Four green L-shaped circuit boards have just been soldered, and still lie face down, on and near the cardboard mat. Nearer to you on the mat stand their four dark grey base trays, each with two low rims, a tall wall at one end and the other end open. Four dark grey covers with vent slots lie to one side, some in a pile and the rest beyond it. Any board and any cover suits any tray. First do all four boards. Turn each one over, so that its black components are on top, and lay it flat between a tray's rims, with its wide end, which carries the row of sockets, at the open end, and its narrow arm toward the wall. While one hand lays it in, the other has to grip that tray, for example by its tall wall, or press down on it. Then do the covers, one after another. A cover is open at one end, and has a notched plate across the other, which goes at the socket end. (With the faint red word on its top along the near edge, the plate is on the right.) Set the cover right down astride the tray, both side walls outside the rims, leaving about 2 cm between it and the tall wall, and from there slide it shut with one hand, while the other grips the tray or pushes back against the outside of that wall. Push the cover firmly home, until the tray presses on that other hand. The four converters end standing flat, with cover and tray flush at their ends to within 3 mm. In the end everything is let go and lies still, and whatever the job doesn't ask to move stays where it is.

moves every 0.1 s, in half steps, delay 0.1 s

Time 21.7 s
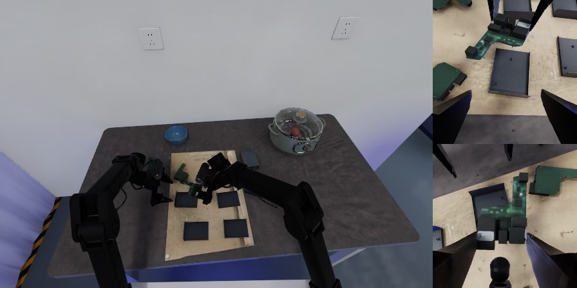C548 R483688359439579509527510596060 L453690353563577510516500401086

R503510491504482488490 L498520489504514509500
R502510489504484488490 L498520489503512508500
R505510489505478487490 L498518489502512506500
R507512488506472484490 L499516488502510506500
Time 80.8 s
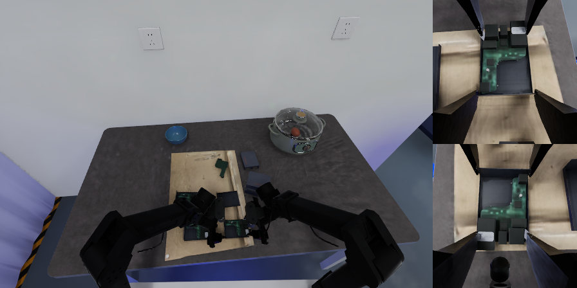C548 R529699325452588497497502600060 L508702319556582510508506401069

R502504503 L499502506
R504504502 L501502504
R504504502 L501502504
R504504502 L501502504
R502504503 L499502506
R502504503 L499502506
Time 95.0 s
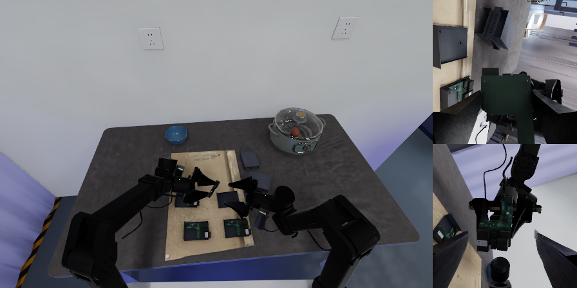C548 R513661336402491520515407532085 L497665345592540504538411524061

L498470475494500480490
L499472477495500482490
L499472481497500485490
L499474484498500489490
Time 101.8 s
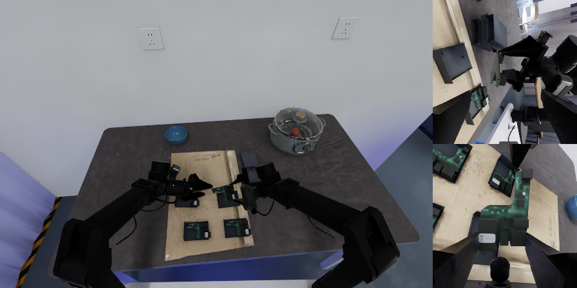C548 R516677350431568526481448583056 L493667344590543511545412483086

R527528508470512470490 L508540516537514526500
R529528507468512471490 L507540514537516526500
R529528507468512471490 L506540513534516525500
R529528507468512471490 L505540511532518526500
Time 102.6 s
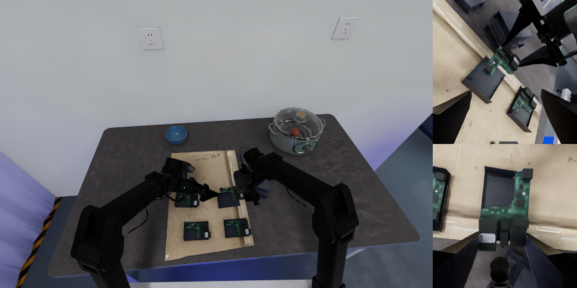C548 R525690358470595503484492598056 L497679348576563516556448435086

R515510497484508487490 L502538506530524526500
R507502495489504495490 L501538504529526524500
R502498496494502499490 L501538504527528525500
R499498496 L501538502525528526500
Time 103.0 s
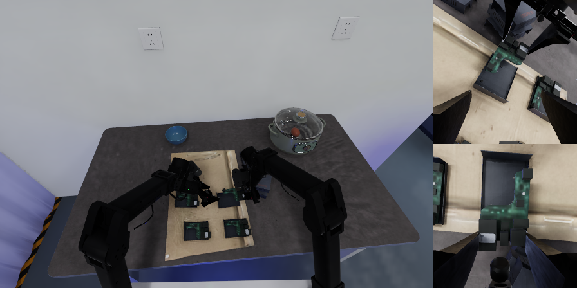C548 R527691358476597497486499599056 L498684349570569516551467420086

L501536502524528525500
R499496498 L498534501523528523500
R499496498 L497532499519526521500
L496526498514520517500
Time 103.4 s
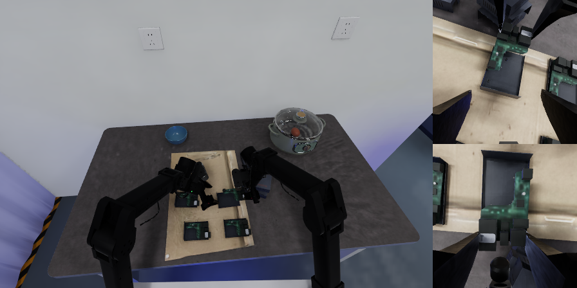C548 R527691358477597497487500599056 L499690350563576517536490407086

R499498498 L498524497511520517500
R499498498 L498524497511520517500
R498498497 L498526497511520517500
R498498497 L497522495509518513500
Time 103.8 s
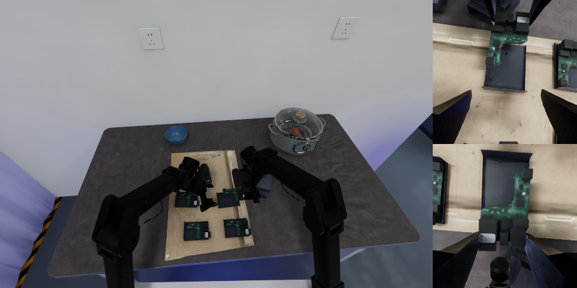C548 R527691358477597497487500599056 L499693350558579516526501403086

R498498497 L498520497507514510500
R498498497 L498514497503508508500
R498498497 L497512495499502506500
R498498497 L497510495
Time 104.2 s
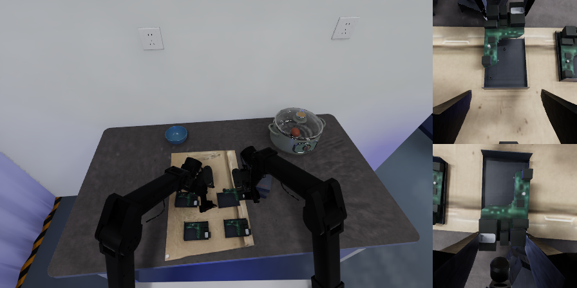C548 R527691358477597497487500599056 L499695350556581516518508402086

L497510495
L498508494
L498508494
L498508494
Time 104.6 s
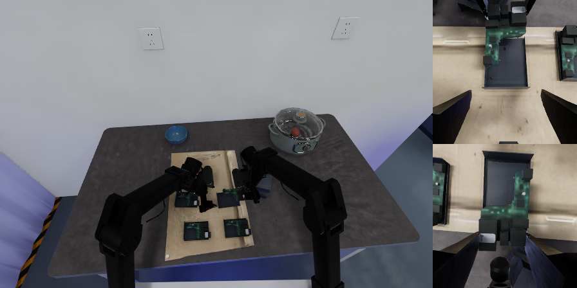C548 R527691357476597496487501599056 L498695350556581516518508402086

L497508495
L497508495
L498508497
L498508497
L498508497
L498508497
L498508497
L499506496
L501504497
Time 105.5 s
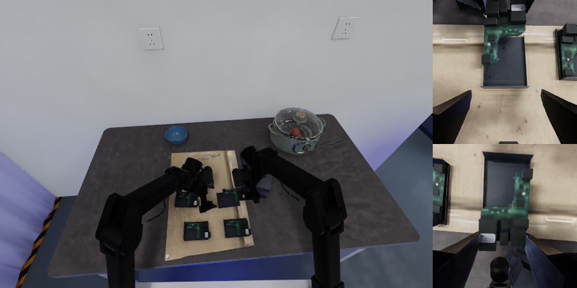C548 R527691358476597496487501599056 L498696349555582516518507402086

L499502498
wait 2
R497502499 L506506501498500497500
R496504501 L508514502498500494500
R491510501 L515524504498500489500
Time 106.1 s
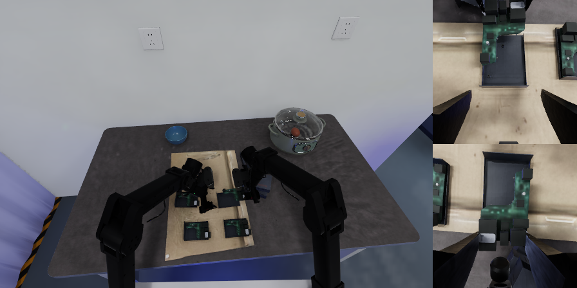C548 R527691358476597496487501599056 L499698349555582515518506402086

R488514501 L522528507498500487500
R484514499 L519522506498500487500
R486514497 L513512505498500489500
R489516498 L509502506500500493478
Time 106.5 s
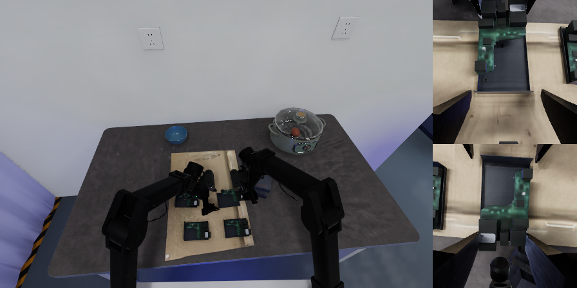C548 R524693358475597497486500599056 L501702350560579514518504402086

R489518498501502497490 L505498504499500496478
R489518498 L504496502501500497488
R492518498 L503496501501500497495
R499514498 L504496502501500497495
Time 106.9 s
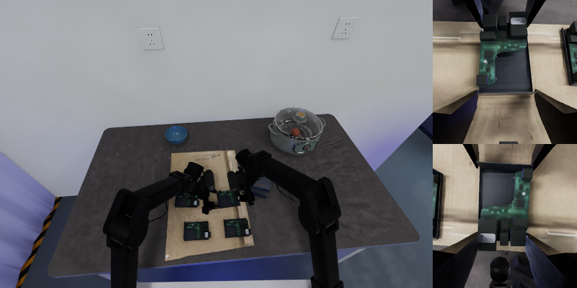C548 R522696357475597497486500599056 L501703350560579514518504402069

R502514499 L504496502501500497495
R500514500 L503494501501500497505
R500518500 L503494501
R501518497 L503494501
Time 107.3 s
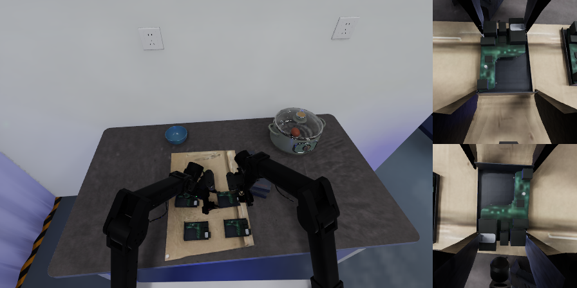C548 R521697357475597497487500599056 L501703350560579514518504402069

R502516499 L503496501
R502512499 L503496501
R503508501 L503496501
R502506499 L503496501
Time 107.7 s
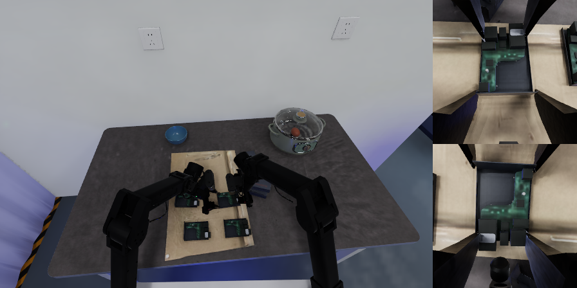C548 R521699357475597497487500599056 L501703350560579514518504402069

R502506499 L503494501
R503504501 L503496501
R503504501 L503496501
R502504499 L503496501
R503504501 L503496501
R503504501 L503496501
R503504501 L503496501
R503504501 L503496501
R503504501 L503496501
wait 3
R502502496
R502502496
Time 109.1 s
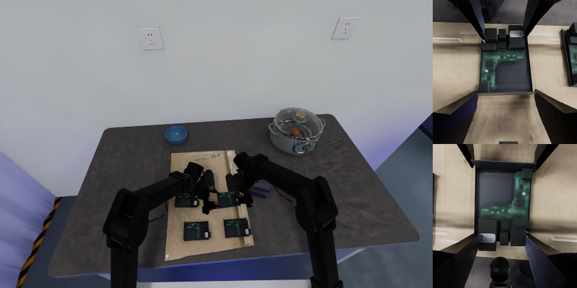C548 R521700357476597497487500599056 L502703350561578514518503402069

R502500496
R502500496
R502500496499500498517
R502500496499500498517
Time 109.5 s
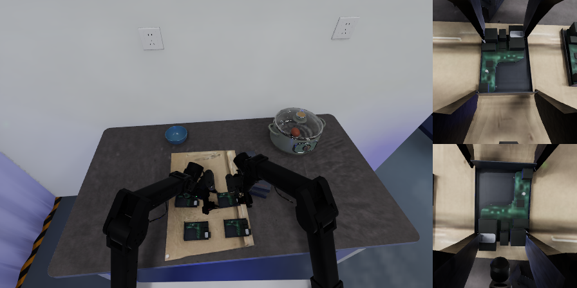C548 R521700357476597498487499599057 L502703350561578514518503402069

R502500496499500498515
R503500493
R503500493 L498500504
R501500494 L497500502
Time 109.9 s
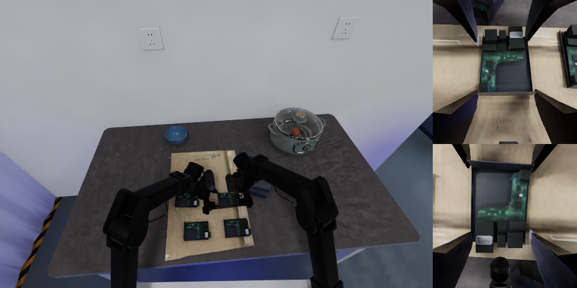C548 R521700358476597498488499599072 L502702350562578513517503402069

R503498493 L497502502
R504484492 L497502502499498503519
R505470494 L497502502498498501519
R512444499498502501500 L490492500498498501512
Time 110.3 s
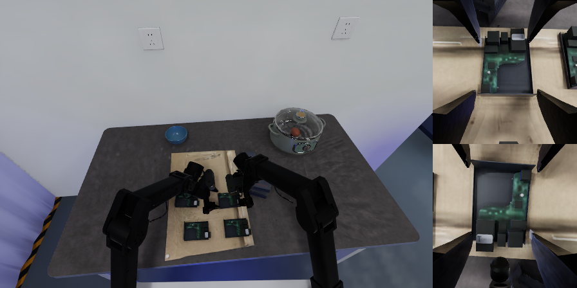C548 R522699357477597497488500599072 L502701350562577514517504402081

R517426503499504503500 L482486495
R516442501 L484490494
R528440502498508508510 L472478483496500505500
R542426508497514514510 L458464473496502508500
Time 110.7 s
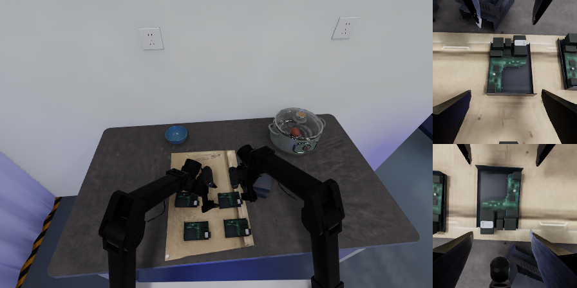C548 R524688358476597498490499600075 L501697351563576515519504402087

R551418514499518516514 L444466461496502508485
R550430512500518514509 L442482447496504508485
R543448507497516514505 L444496443494504509491
R543462510499518516500 L444500443494504509484
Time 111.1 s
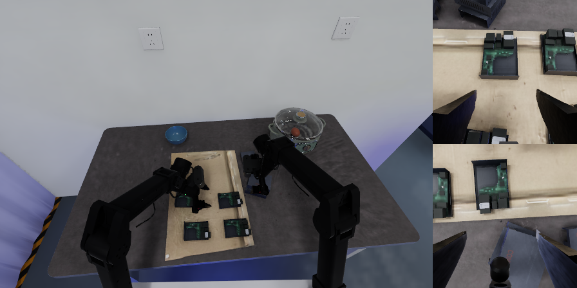C548 R535676361469595502502499600089 L492689344562577515518504402073

R545476513500520517500 L442506440496506508485
R549484515501520516500 L439510435496506508492
R527488511501512512500 L461510457496504508500
R526502509501510512500 L463516457496504508485
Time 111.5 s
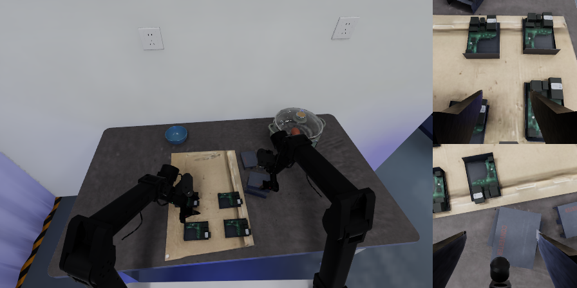C548 R545672364462592506515500599090 L482687335560579513516504401059

R531516510502512513500 L452526448496506508485
R546522517503518515500 L442528440496506508492
R526510514503510512500 L462520458496504508500
R511502509504506509500 L470522463496504505486
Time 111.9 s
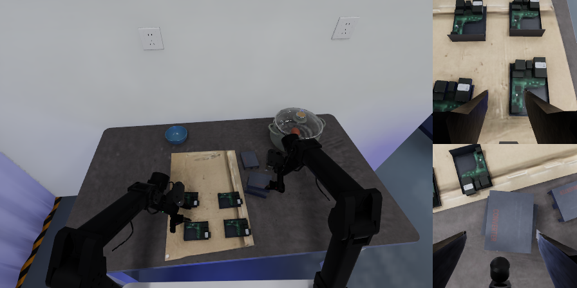C548 R554676366457590511526501597090 L474690327558580512513505401044

R503500505503502508500 L467528462496504505486
R505502504502502506500 L465528463495504506492
R505500504502502506500 L473522468496504505500
R504500502 L477520470496504505500
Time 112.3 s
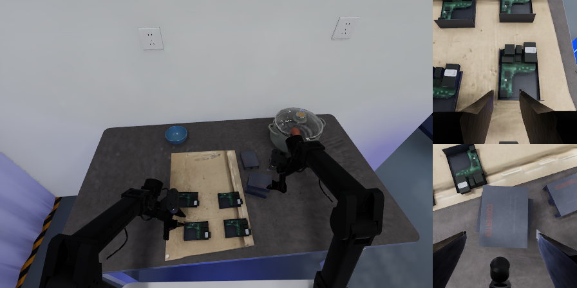C548 R555677367455589512527501596090 L469693322557581511512505401031

R504498502501502504500 L479518473496502505500
L484516477496502505500
R497496499 L485516479496502505500
R496496501 L484516480496502505500
